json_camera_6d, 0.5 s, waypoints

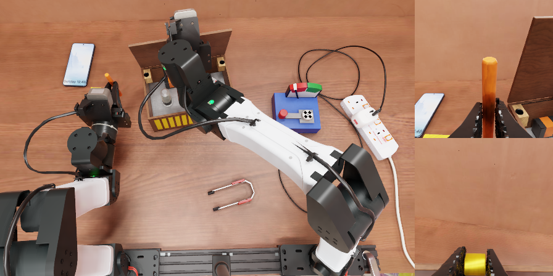R -60 -229 632, -18 -81 55, 98 -18 5, 17. L -228 -120 686, 3 -94 34, 100 3 0, 9. Camera 792, 0 -32 -95
{"right": {"position": [-0.060, -0.229, 0.632], "rotation": [-0.053, -0.552, -0.832, 0.983, -0.176, 0.055], "gripper": 0.017}, "left": {"position": [-0.228, -0.120, 0.686], "rotation": [0.008, -0.335, -0.942, 1.000, 0.029, -0.002], "gripper": 0.009}}

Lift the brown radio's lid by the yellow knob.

{"right": {"position": [-0.065, -0.255, 0.638], "rotation": [-0.044, -0.514, -0.857, 0.983, -0.176, 0.055], "gripper": 0.009}, "left": {"position": [-0.228, -0.120, 0.686], "rotation": [0.008, -0.335, -0.942, 1.000, 0.029, -0.002], "gripper": 0.005}}
